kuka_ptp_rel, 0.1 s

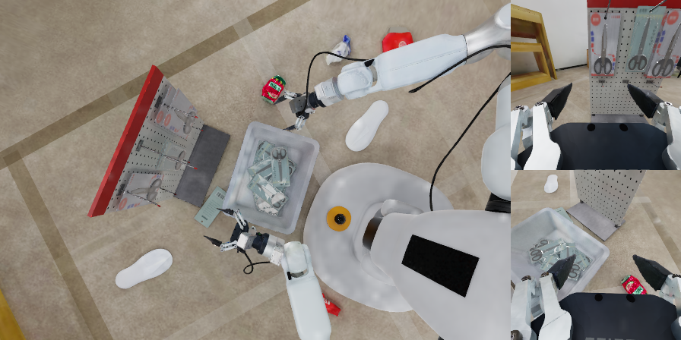R joints -36 14 -28 104 54 -13 -8, 469 -267 273, 58 44 -69, 66 -75 8, 95. L joints 47 -47 28 -105 -32 -15 -55, 546 160 372, 100 0 -2, 0 -100 0, 95. Camera 465 -18 1184, 1 -4 -100, -93 -37 0

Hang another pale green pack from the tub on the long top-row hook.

R: PTP_REL {A1 1.07, A2 0.48, A3 -0.19, A4 -0.77, A5 -1.61, A6 -1.07, A7 -2.81}
R: GRIP(95.4)
L: PTP_REL {A1 0.61, A2 2.37, A3 -0.65, A4 -1.24, A5 -2.75, A6 0.12, A7 1.23}
L: GRIP(95.1)
